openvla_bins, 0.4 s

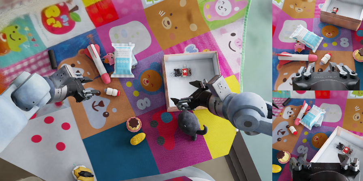R 146 2 1103, -44 -17 88, 75 -61 26, 83. L -139 -15 1119, 44 -6 90, 50 85 -19, 39. Camera 1198, 0 -27 -96

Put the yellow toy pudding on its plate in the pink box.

56 172 128 93 162 86 176 75 143 124 127 125 112 94
